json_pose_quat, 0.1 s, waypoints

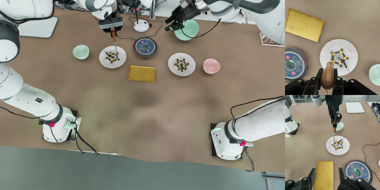R 452 -86 419, -2 71 -71, 100 2 0, 49. L 468 218 306, 0 1 -100, -33 95 1, 24. Camera -230 -12 1044, 40 3 -92, 9 -100 1
{"right": {"position": [0.452, -0.086, 0.419], "rotation": [0.275, -0.647, -0.659, -0.267], "gripper": 0.049}, "left": {"position": [0.468, 0.218, 0.306], "rotation": [0.001, 0.165, -0.986, -0.007], "gripper": 0.024}}

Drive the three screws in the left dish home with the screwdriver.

{"right": {"position": [0.453, -0.086, 0.418], "rotation": [0.276, -0.648, -0.658, -0.266], "gripper": 0.048}, "left": {"position": [0.457, 0.221, 0.322], "rotation": [-0.008, 0.455, -0.890, -0.001], "gripper": 0.000}}
